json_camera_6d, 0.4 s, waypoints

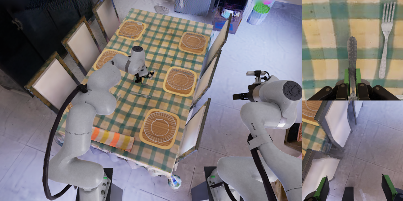R 479 -18 963, 1 4 100, 100 -5 -1, 88. L -86 -142 1433, 0 53 85, -31 81 -50, 11. Camera 1225, -1 -51 -86
{"right": {"position": [0.479, -0.018, 0.963], "rotation": [-0.049, -0.998, 0.038, 0.999, -0.050, -0.006], "gripper": 0.088}, "left": {"position": [-0.086, -0.142, 1.433], "rotation": [0.949, 0.269, -0.163, -0.314, 0.807, -0.500], "gripper": 0.011}}

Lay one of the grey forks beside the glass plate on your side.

{"right": {"position": [0.479, -0.018, 0.962], "rotation": [-0.049, -0.998, 0.038, 0.999, -0.050, -0.006], "gripper": 0.088}, "left": {"position": [0.041, -0.050, 1.348], "rotation": [0.945, 0.272, -0.180, -0.326, 0.810, -0.487], "gripper": 0.000}}
